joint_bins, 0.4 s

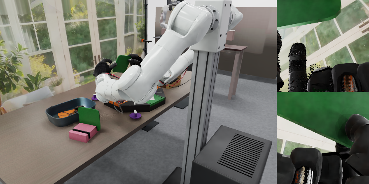R joints -50 -58 1 -80 10 -32 -69, 475 -9 263, 12 85 51, -96 22 -14, 2, tips 3 -147 187, 8 -142 176, 0 -131 118, 8 -123 102, 20 -127 101. L joints 68 -46 -42 -78 -14 -40 15, 483 120 257, -14 -96 25, 99 -12 10, 22, tips -27 145 189, -12 164 182, -19 132 96, -3 134 89, 8 132 78. Camera -325 938 550, 56 -73 -38, -79 -61 0

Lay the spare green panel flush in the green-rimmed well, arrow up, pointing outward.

127 128 129 128 128 128 129 0 128 128 128 128 128 128 128 128 128 128 128 128 128 128 128 126 123 128 132 131 126 126 68 128 128 128 128 128 128 128 128 128 128 128 128 128 128 128
